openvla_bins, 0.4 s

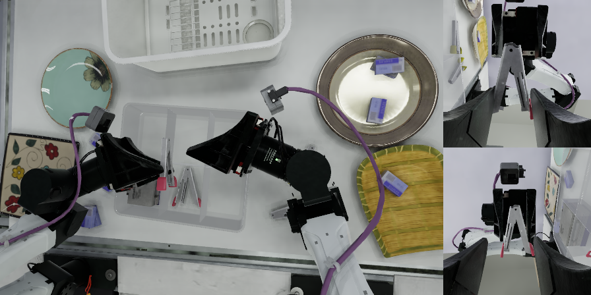R -32 2 541, -89 -41 22, 21 6 98, 55. L -107 35 563, 92 -38 -14, -18 -6 -98, 42. Camera 707, -20 -2 -98

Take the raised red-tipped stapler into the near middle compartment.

128 128 129 128 128 128 150 128 128 128 129 128 128 84
